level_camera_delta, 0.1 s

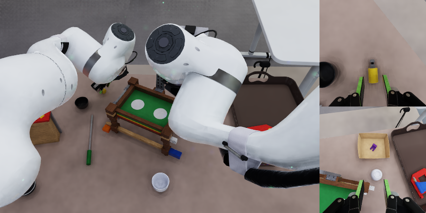R 99 522 509, 26 82 52, 96 -14 -26, 42. L -224 706 668, -35 90 24, 57 0 82, 39. Camera 743, 0 78 63, 100 0 0

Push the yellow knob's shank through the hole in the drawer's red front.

R500500500500500500499 L499505502500500500501
